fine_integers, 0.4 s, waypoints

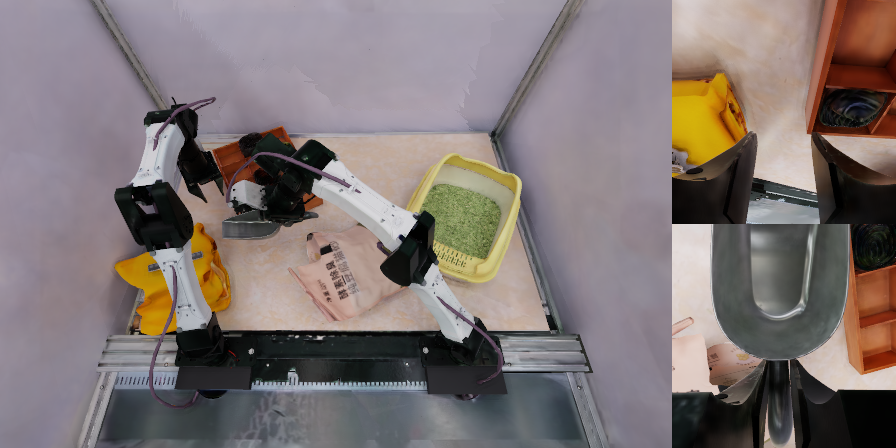R 278 123 205, -2 49 -87, 97 20 10, 17. L 417 360 133, 5 4 -100, 49 -87 -1, 41. Camera -117 -26 874, 50 3 -87, 0 -100 -4
27762,12285,20538,-17154,-21592,-5517,1663,41716,35959,13325,-30159,-7802,-876,4140

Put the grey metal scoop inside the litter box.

29000,5690,20549,-20009,-19442,-6347,0,45072,33464,10788,-30351,-7019,-1307,4008
